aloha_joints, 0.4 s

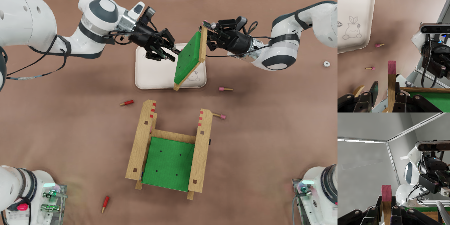R joints 3 35 16 -125 118 74 -56, 479 -99 314, 6 84 54, -25 53 -81, 15. L joints -22 27 -14 -108 -71 124 11, 443 -2 212, -31 -82 -48, 25 -56 79, 28. Camera -82 7 1034, 35 2 -94, -1 -100 -2
[-0.377, 0.468, -0.251, -1.881, -1.242, 2.156, 0.189, 0.33, 0.057, 0.604, 0.275, -2.186, 2.052, 1.287, -0.979, 0.17]

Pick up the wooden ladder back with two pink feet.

[-0.396, 0.515, -0.266, -1.839, -1.268, 2.190, 0.204, 0.33, 0.057, 0.601, 0.274, -2.189, 2.054, 1.288, -0.978, 0.00]
